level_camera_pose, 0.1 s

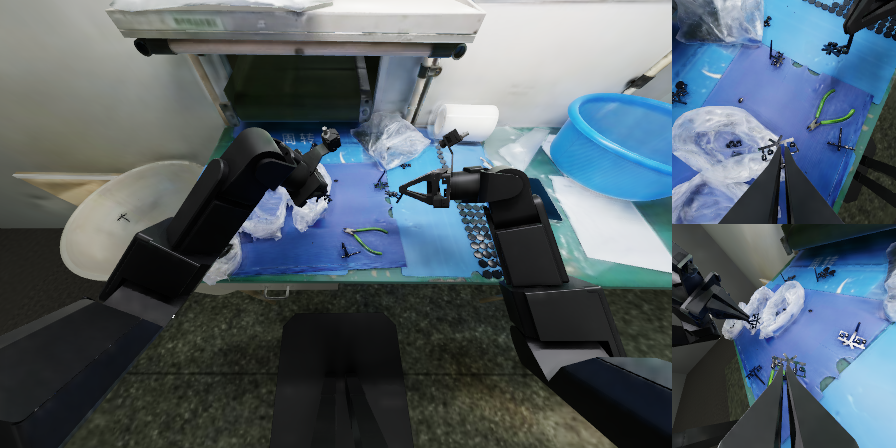R 158 334 281, -85 44 29, 50 52 69, 3. L -30 336 277, 48 83 30, 50 2 -86, 4. Base. Camera 469, 0 87 49, 100 0 0
R540584320415544529550552569003 L493584319548583530550502414004 B500500500

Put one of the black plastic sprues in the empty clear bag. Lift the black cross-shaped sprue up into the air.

R533579324406532514532564569000 L480583317549585519534502406000
